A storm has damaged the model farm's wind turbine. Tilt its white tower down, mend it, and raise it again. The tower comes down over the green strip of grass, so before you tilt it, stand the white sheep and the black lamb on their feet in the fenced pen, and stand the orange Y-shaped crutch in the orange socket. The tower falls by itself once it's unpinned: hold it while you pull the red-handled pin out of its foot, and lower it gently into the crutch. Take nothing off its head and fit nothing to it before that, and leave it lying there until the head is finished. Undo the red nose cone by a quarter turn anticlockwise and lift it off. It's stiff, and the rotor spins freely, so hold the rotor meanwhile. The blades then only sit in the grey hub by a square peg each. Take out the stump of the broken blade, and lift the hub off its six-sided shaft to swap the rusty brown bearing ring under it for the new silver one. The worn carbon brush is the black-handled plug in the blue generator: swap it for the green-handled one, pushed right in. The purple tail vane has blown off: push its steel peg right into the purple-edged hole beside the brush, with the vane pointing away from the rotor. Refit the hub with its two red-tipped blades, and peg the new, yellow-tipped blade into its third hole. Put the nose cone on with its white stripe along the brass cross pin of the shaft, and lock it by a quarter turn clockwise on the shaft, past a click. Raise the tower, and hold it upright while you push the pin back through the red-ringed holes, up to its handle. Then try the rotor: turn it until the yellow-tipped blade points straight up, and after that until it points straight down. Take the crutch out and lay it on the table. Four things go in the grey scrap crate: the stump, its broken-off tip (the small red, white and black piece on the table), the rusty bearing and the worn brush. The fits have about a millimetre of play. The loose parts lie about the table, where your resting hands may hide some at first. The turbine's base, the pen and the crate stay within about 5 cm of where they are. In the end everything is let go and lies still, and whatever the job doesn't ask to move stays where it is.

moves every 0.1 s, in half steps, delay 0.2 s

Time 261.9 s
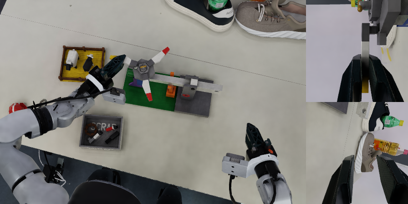C574 R562696288486545588484411543028e559676203 L485696338568500573499600501008e423673278

L499494504
L499492504
L499492502
L501492502
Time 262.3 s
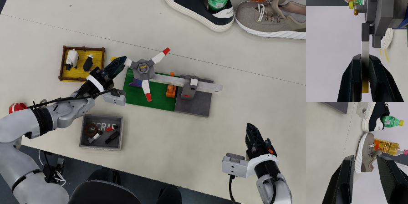C574 R562696288486545588484411543028e559676203 L485697337569502572498600499008e423673278

L501494502
L499496502
L501496502
hold
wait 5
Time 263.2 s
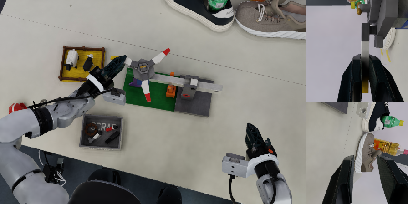C574 R562696288486545588484411543028e559676203 L485696337569500572499600500008e423673278

L502498499502500499493
L502498499504502499493
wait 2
L502506499
L502508499
L500514500
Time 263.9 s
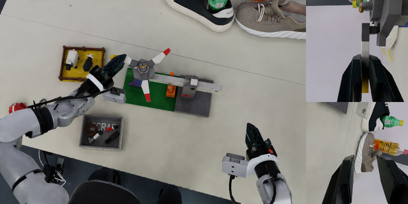C574 R562696288486545588484411543028e559676203 L485695338569499572500600502008e423673278

L498516499
L499520498
L498526499495500503493
L498528499495500503493
